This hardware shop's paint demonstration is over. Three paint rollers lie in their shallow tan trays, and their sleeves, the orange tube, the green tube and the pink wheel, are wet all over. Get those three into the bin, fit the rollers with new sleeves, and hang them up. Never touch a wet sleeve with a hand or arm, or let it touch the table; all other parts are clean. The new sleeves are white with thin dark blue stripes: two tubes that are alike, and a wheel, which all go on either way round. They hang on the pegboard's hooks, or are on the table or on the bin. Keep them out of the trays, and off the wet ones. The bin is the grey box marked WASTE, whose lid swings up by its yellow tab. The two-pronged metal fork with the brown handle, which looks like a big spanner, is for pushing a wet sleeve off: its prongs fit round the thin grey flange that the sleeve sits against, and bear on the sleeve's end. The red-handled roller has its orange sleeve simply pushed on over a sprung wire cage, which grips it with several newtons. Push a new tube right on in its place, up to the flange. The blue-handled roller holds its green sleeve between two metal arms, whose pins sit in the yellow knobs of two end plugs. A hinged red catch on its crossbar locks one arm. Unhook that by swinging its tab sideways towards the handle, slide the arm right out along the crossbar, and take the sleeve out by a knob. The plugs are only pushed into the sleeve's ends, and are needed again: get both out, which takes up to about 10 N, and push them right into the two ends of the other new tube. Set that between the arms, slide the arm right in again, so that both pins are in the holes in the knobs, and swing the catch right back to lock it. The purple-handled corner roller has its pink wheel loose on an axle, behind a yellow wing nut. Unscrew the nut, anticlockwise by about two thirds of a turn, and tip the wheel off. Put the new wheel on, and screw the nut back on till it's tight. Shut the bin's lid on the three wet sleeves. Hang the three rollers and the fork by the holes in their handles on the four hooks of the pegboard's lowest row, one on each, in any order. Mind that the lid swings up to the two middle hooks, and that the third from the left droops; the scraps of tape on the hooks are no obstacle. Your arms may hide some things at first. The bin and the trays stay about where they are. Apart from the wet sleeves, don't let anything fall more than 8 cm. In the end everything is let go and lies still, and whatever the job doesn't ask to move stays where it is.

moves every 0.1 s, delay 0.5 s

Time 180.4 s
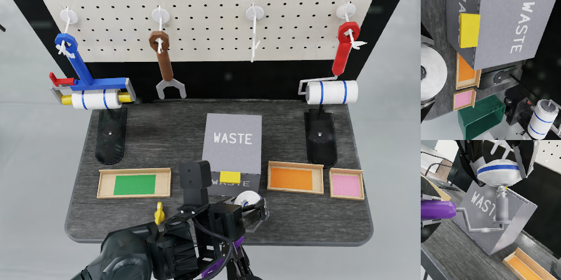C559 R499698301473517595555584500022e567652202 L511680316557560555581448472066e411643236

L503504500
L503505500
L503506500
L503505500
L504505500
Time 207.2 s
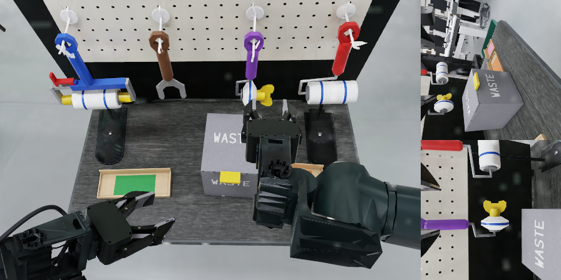C559 R518635347507535593400499508049e595609267 L470652304572548550439509579059e368588231

hold
hold
hold
hold
hold
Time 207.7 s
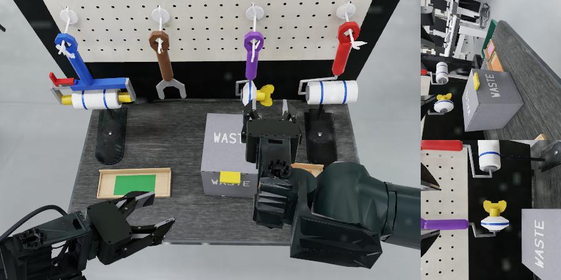C559 R518635347507535593400499508049e595609267 L470652304572548550439509579059e368588231

done
